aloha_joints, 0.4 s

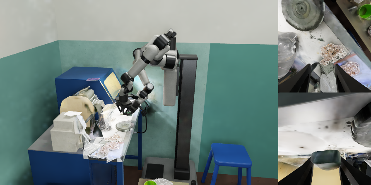R joints -70 -27 -125 -90 -30 58 -66, 282 147 61, 57 -14 -81, 21 98 -2, 37. L joints -9 129 -31 -130 -20 -30 -23, 275 378 174, 9 -13 -99, -73 67 -15, 37. Camera -17 1792 834, 12 -93 -34, -99 -13 0
[-0.163, 2.257, -0.534, -2.269, -0.348, -0.525, -0.407, 0.41, -1.215, -0.463, -2.181, -1.565, -0.531, 1.010, -1.145, 0.41]

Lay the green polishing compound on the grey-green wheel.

[-0.194, 2.266, -0.504, -2.410, -0.639, -0.385, -0.459, 0.43, -1.213, -0.501, -2.161, -1.491, -0.719, 0.704, -1.070, 0.00]
